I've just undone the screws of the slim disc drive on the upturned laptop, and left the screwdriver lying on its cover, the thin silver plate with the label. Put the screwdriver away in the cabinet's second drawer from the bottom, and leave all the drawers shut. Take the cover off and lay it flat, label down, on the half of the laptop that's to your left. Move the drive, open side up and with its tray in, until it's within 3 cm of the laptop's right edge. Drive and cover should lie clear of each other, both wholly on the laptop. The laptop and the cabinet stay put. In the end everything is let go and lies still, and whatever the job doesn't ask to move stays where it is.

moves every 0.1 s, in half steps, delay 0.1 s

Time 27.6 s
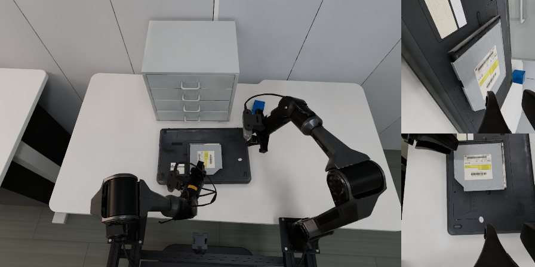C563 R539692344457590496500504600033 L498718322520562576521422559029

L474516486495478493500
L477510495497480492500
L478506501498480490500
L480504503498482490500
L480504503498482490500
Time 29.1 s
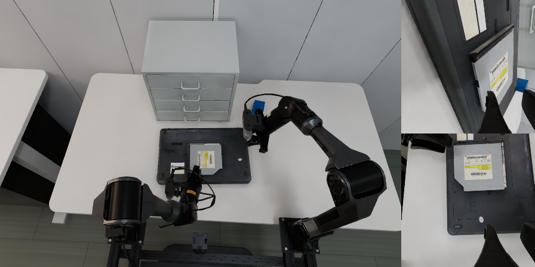C563 R539692344457590496500504600033 L494721320513563577512422562020

L486530502514490496492
L484538502518490497500
L486538502517492495500
L490534502516492496500
L496526503510496497500
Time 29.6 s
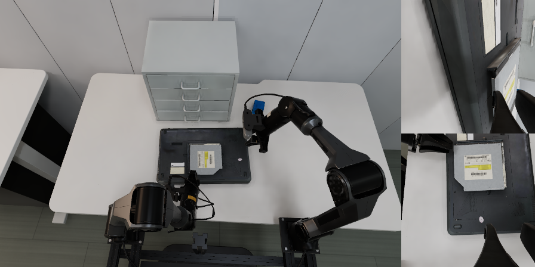C563 R539692344457590496500504600033 L491728320508555583506417555016

L503520504
L507510505
L507504507
L506500513
L505498517
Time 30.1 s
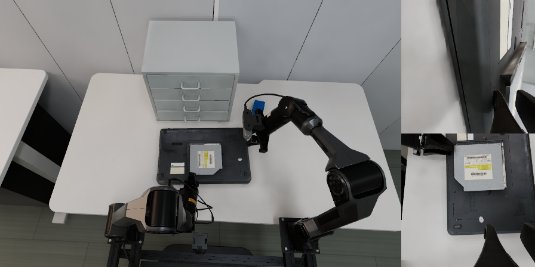C563 R539692344457590496500504600033 L490730321507554584505416553016

L505498521
L505498521
L505498521
L505500521
L504500516
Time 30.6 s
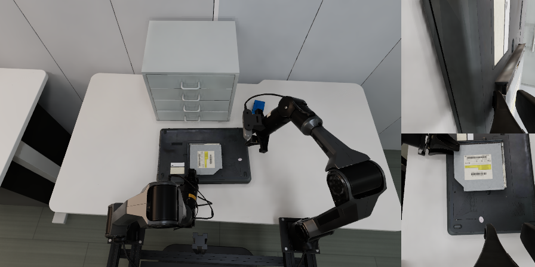C563 R539692344457590496500504600033 L490730325507553584505415553016

L505500507
L505500503
L505500503
L505500503
L505500503
